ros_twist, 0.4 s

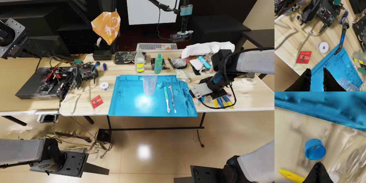R 349 -321 47, 21 -4 -98, 90 39 18, 2. L 279 357 317, 49 1 -87, 76 -49 42, 18. Camera -23 -31 511, 62 10 -78, 10 -99 -5

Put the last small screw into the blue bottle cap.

right_twist: {linear: {x: -0.003, y: -0.012, z: -0.012}, angular: {x: 0.01, y: 0.02, z: -0.03}}
right_gripper: {position: 0.000}
left_twist: {linear: {x: 0.000, y: 0.000, z: 0.000}, angular: {x: 0.00, y: 0.00, z: 0.00}}
left_gripper: {position: 0.018}
